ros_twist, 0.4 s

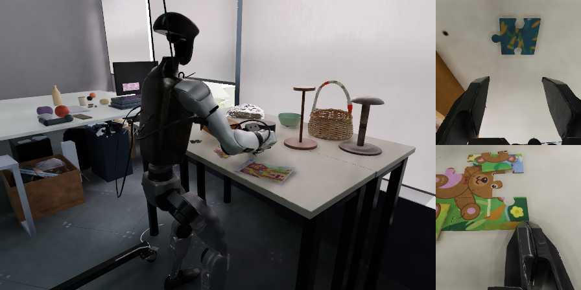R 306 -52 11, 19 82 -54, 98 -20 4, 0. L 211 217 58, 9 23 -97, -95 30 -2, 54. Camera -397 -835 400, 54 77 -33, 82 -58 0

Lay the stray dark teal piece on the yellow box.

right_twist: {linear: {x: 0.000, y: 0.000, z: 0.000}, angular: {x: 0.00, y: 0.00, z: 0.00}}
right_gripper: {position: 0.000}
left_twist: {linear: {x: -0.008, y: -0.001, z: -0.050}, angular: {x: 0.00, y: 0.00, z: 0.01}}
left_gripper: {position: 0.054}
